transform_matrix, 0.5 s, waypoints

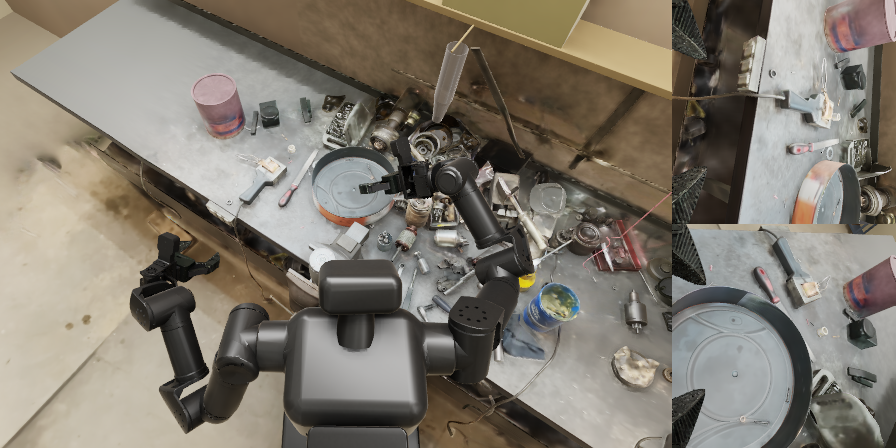R 583 -55 190, 45 57 -69, 54 -79 -30, 95. L 379 448 142, 76 -30 -58, -37 -93 -2, 95. Camera -191 18 1293, 49 2 -87, 1 -100 -2
right matrix: 0.710 0.540 0.452 0.583 0.237 -0.787 0.569 -0.055 0.663 -0.296 -0.687 0.190; gripper: 0.095
left matrix: 0.533 -0.374 0.759 0.379 -0.229 -0.927 -0.296 0.448 0.815 -0.016 -0.580 0.142; gripper: 0.095

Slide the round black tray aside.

right matrix: 0.827 0.340 0.448 0.608 0.281 -0.940 0.194 -0.144 0.487 -0.035 -0.873 0.157
